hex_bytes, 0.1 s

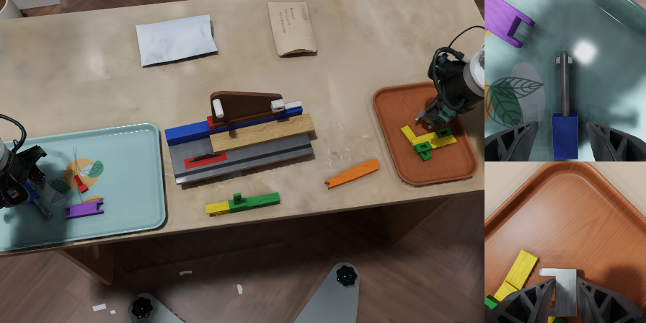R 392 784 487, -21 97 15, 58 0 81, 16. L -414 795 317, 0 100 1, -73 1 -68, 38. Camera 824, 0 90 43, 100 0 0

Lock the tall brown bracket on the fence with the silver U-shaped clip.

82181680076C8119AEFFF80D806812800800800853
